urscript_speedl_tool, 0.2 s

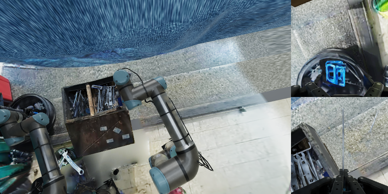R -132 987 269, -4 100 1, 96 5 -29, 3. L -801 1079 101, -20 98 2, -12 0 -99, 87. Camera 1347, -1 97 24, 100 1 0

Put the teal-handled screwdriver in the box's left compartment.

speedl(in_tool([-0.131, -0.244, 0.024, 0.07, 0.00, -0.16]), a=5) # right
rq_move(254) # right
speedl(in_tool([0.000, 0.000, 0.000, 0.00, 0.00, 0.00]), a=5) # left
rq_move(0) # left
